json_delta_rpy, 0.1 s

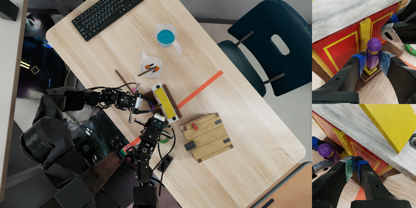R 278 29 83, 71 37 -60, 44 -90 -3, 0. L 271 68 73, 59 -74 -32, -78 -62 0, 19. Camera 251 21 1074, 4 5 -100, 78 -62 0

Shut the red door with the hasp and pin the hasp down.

{"right": {"position": {"x": 1.0, "y": -1.2, "z": 0.9}, "rotation": {"roll": 0.0, "pitch": -0.3, "yaw": -0.3}}, "left": {"position": {"x": 0.0, "y": 0.2, "z": -2.3}, "grip": 0.00}}
